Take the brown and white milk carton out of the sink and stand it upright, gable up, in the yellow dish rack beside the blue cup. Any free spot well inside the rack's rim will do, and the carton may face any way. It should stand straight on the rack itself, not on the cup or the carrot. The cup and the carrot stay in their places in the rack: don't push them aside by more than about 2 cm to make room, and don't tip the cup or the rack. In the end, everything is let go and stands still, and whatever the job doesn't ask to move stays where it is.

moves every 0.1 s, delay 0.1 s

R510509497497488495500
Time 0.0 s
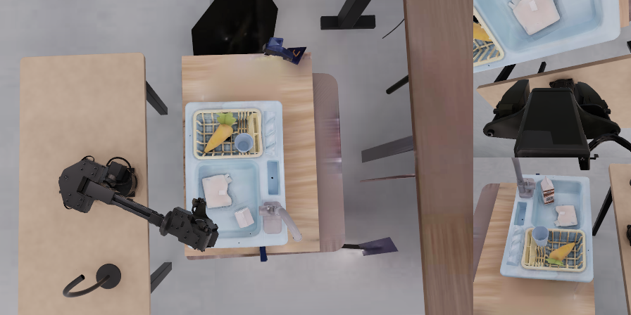C585 R473734236477594524531484594051

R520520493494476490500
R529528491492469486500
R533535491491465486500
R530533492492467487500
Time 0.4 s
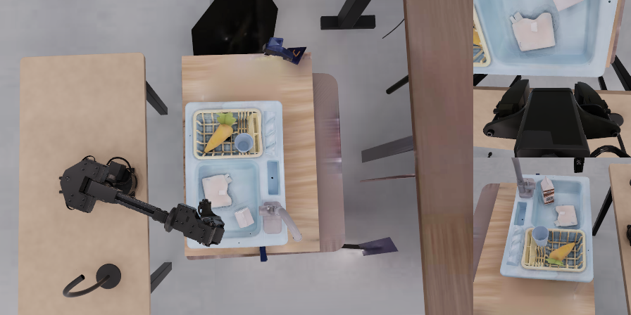C585 R485743232495600507481492598051

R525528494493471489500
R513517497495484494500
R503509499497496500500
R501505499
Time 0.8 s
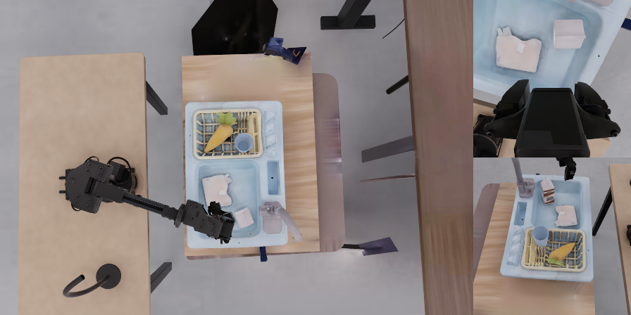C585 R489748232501600502462499593051

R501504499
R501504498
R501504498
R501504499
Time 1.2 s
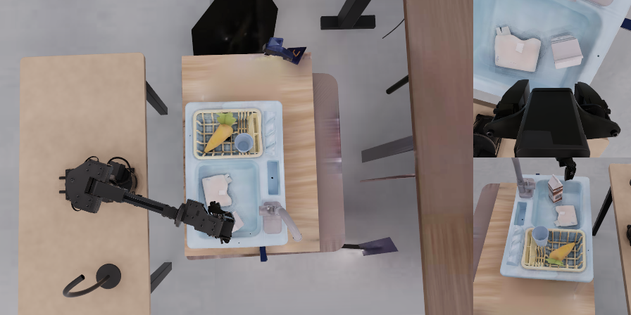C585 R489748231502600501462500593051

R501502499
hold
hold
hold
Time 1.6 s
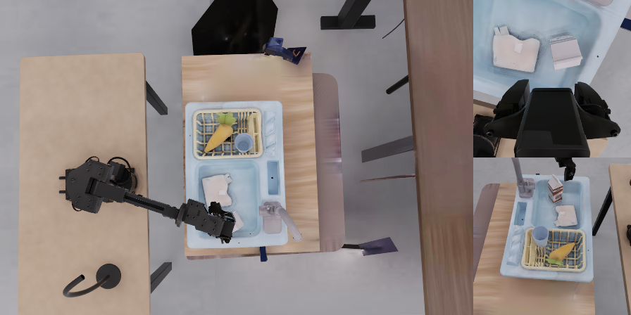C585 R490748231501600500462500592051

hold
R510502497500494500500
R521503494500488500500
R520508494500487500500
R513511496501487501500
R507513498501492501500
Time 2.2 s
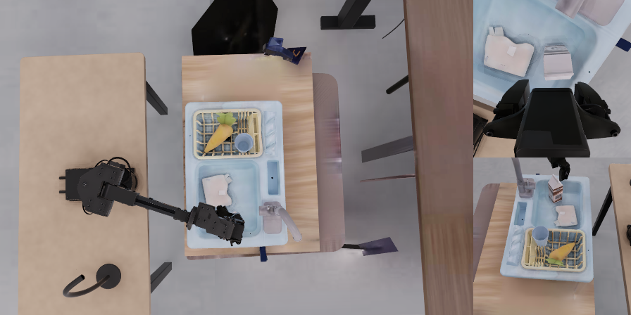C585 R495752229500600501445499583051

R504514500
R501514500
R499514500
R500511500
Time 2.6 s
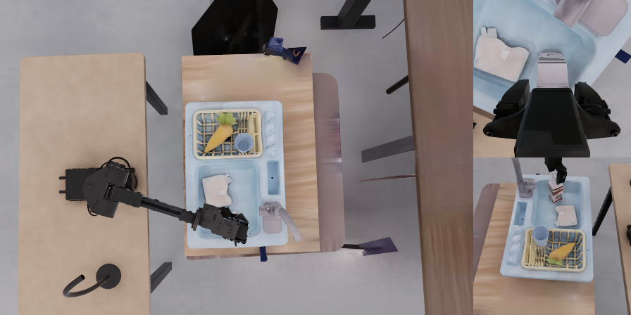C585 R497757229501600500443501582051

R500508501
R500507501
R499507500
R499507500
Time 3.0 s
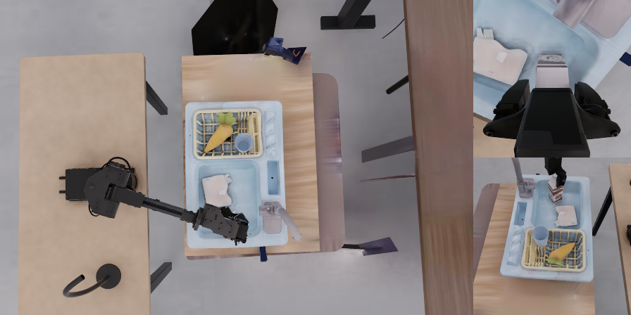C585 R497760229501600500443500582051

R500508501
R500506501
R500503500
hold
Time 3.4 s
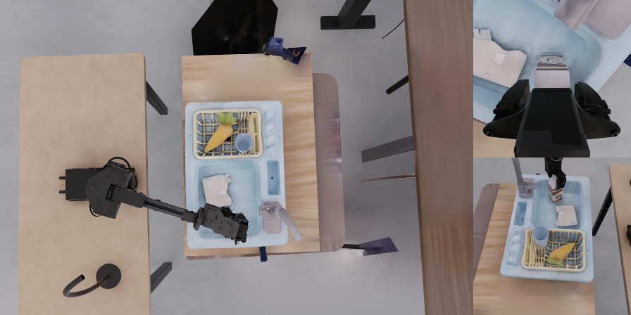C585 R497762229501600500443500582051

hold
hold
R500500501500501499480
R500500500500501499480
R499500500500500500488
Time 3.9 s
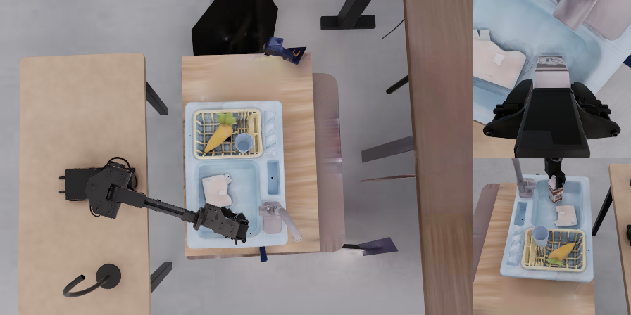C585 R497762229501600500443501582038

R500499500500500500493
R500499500500501500493
R499500500500500500493
R500485501
R500471500
R499458500500501500490
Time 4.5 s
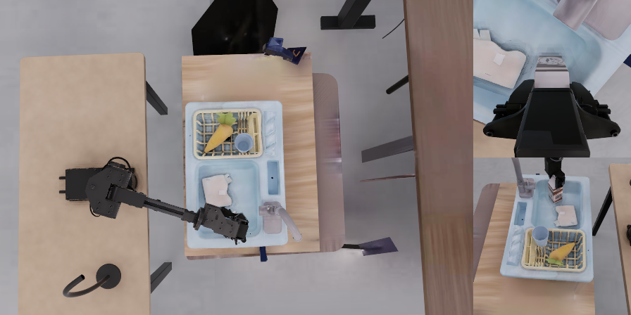C585 R497759229500600501443500582038

R499451500500503500490
R496447509500506500490
R494446517500509500490
R492464528500508500504
